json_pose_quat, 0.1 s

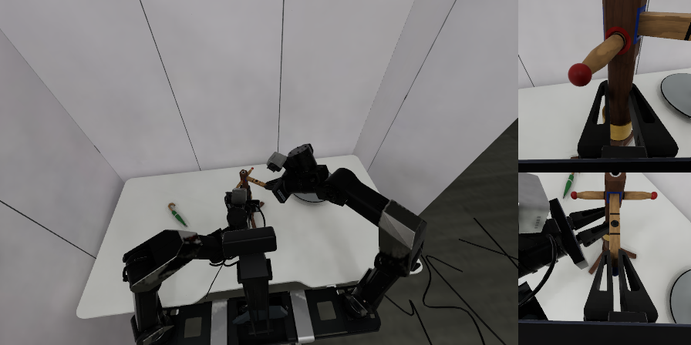R 290 -67 277, 48 65 -58, 81 -59 1, 10. L 341 8 208, 99 -17 -1, -17 -99 2, 21. Camera -122 -13 809, 66 -4 -75, -10 -99 -3
{"right": {"position": [0.290, -0.067, 0.277], "rotation": [0.204, -0.793, -0.402, -0.409], "gripper": 0.010}, "left": {"position": [0.341, 0.008, 0.208], "rotation": [0.066, 0.708, -0.053, 0.701], "gripper": 0.021}}

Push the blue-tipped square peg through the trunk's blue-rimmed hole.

{"right": {"position": [0.300, -0.052, 0.277], "rotation": [0.205, -0.792, -0.403, -0.410], "gripper": 0.000}, "left": {"position": [0.340, 0.008, 0.205], "rotation": [0.065, 0.712, -0.057, 0.697], "gripper": 0.000}}
